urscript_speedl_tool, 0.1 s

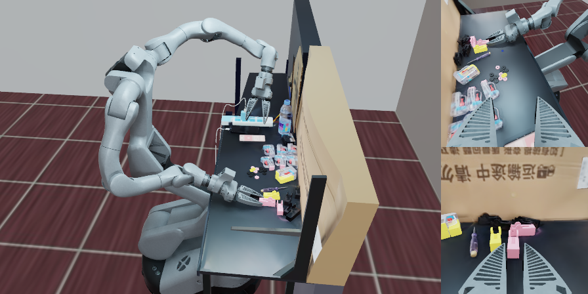R 173 1219 1363, 93 31 -18, -18 -1 -98, 34. L 177 1048 1775, -21 82 -53, -93 0 38, 85. Camera 1239, 0 56 83, 100 0 0

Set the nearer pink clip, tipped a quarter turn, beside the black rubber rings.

speedl(in_tool([0.018, -0.005, 0.014, 0.01, 0.05, 0.00]), a=5) # right
rq_move(180) # right
speedl(in_tool([0.000, 0.000, 0.000, 0.00, 0.00, 0.00]), a=5) # left
rq_move(74) # left
